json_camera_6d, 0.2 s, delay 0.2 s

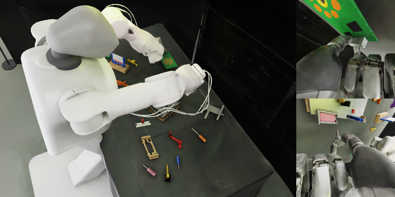R 176 -62 1465, -50 43 75, -84 -2 -55, 26, tips -48 -79 197, -46 -113 198, -27 -77 97, -8 -79 92, 11 -86 81. L 99 -298 1696, 41 31 86, -48 -72 49, 12, tips -43 83 192, -45 104 192, -27 78 98, -5 79 94, 13 85 84. Camera 1223, 1 -61 -80
{"right": {"position": [0.176, -0.062, 1.465], "rotation": [0.221, 0.904, -0.365, -0.838, -0.016, -0.546], "gripper": 0.026, "thumb": [-0.048, -0.079, 0.197], "index": [-0.046, -0.113, 0.198], "middle": [-0.027, -0.077, 0.097], "ring": [-0.008, -0.079, 0.092], "little": [0.011, -0.086, 0.081]}, "left": {"position": [0.099, -0.298, 1.696], "rotation": [-0.774, 0.616, 0.147, -0.482, -0.724, 0.494], "gripper": 0.012, "thumb": [-0.043, 0.083, 0.192], "index": [-0.045, 0.104, 0.192], "middle": [-0.027, 0.078, 0.098], "ring": [-0.005, 0.079, 0.094], "little": [0.013, 0.085, 0.084]}}

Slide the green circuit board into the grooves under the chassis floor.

{"right": {"position": [0.183, -0.064, 1.465], "rotation": [0.258, 0.873, -0.414, -0.854, 0.005, -0.520], "gripper": 0.000, "thumb": [-0.049, -0.079, 0.197], "index": [-0.046, -0.113, 0.198], "middle": [-0.027, -0.077, 0.097], "ring": [-0.008, -0.079, 0.092], "little": [0.011, -0.086, 0.081]}, "left": {"position": [0.104, -0.288, 1.691], "rotation": [-0.799, 0.575, 0.177, -0.423, -0.747, 0.512], "gripper": 0.000, "thumb": [-0.044, 0.082, 0.192], "index": [-0.045, 0.104, 0.192], "middle": [-0.027, 0.078, 0.098], "ring": [-0.005, 0.079, 0.094], "little": [0.013, 0.085, 0.084]}}
